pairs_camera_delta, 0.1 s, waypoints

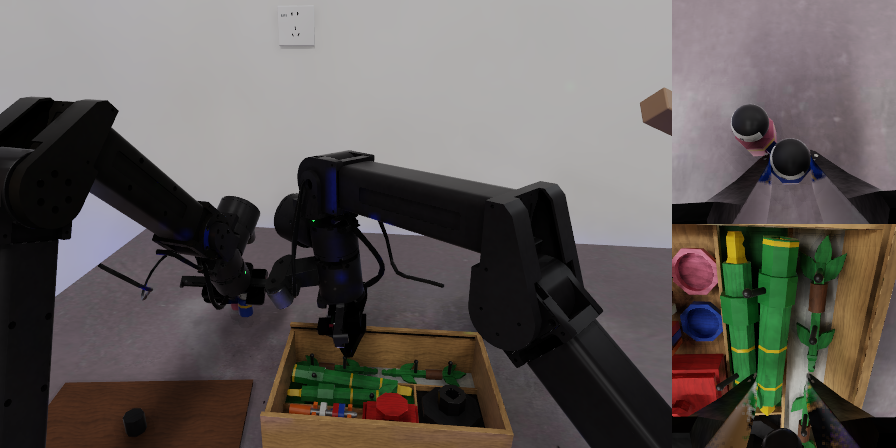R 19 164 636, 12 89 43, 8 -44 89, 30. L -160 132 802, 4 49 87, 100 3 -6, 23. Camera 478, 0 -93 -38

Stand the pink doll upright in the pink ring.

R: position x=+1 y=+0 z=-1 rotation rx=+0.0 ry=+0.1 rz=+0.0 grip=+1 | L: position x=+0 y=-3 z=+0 rotation rx=+0.1 ry=+0.3 rz=-0.4 grip=-9
